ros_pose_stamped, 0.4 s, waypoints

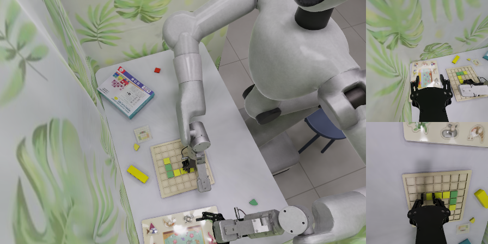R 364 147 23, 9 16 -98, 99 -9 7, 28. L 428 378 242, 78 -14 -60, -17 -99 1, 71. Camera 482 351 985, -14 -39 -91, -94 34 0
right_pose: {position: {x: 0.3644, y: 0.1470, z: 0.0229}, orientation: {x: -0.734, y: -0.673, z: -0.087, w: 0.030}}
right_gripper: {position: 0.0281}
left_pose: {position: {x: 0.4283, y: 0.3781, z: 0.2424}, orientation: {x: 0.892, y: -0.075, z: 0.443, w: 0.043}}
left_gripper: {position: 0.0706}

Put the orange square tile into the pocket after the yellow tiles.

right_pose: {position: {x: 0.3705, y: 0.1477, z: 0.0472}, orientation: {x: -0.737, y: -0.670, z: -0.066, w: 0.057}}
right_gripper: {position: 0.0347}
left_pose: {position: {x: 0.4282, y: 0.3781, z: 0.2422}, orientation: {x: 0.892, y: -0.075, z: 0.443, w: 0.043}}
